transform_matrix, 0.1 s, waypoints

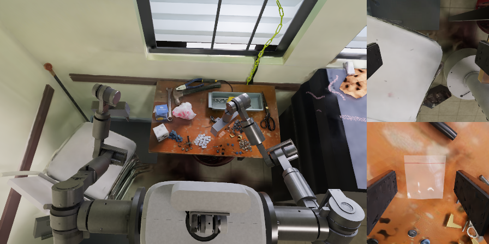R 479 -157 23, 0 -1 -100, 68 -73 0, 56. L 482 424 149, 2 0 -100, 1 -100 0, 94. Camera 14 54 1251, 39 1 -92, 4 -100 0
right matrix: 0.730 0.684 -0.004 0.479 0.684 -0.730 -0.007 -0.157 -0.007 0.003 -1.000 0.023; gripper: 0.056
left matrix: 1.000 0.009 0.025 0.482 0.009 -1.000 -0.002 0.424 0.025 0.002 -1.000 0.149; gripper: 0.094

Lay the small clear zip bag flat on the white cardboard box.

right matrix: 0.727 0.687 -0.013 0.477 0.687 -0.727 -0.007 -0.157 -0.014 -0.004 -1.000 0.017
left matrix: 1.000 0.010 0.025 0.485 0.010 -1.000 -0.001 0.426 0.025 0.001 -1.000 0.150
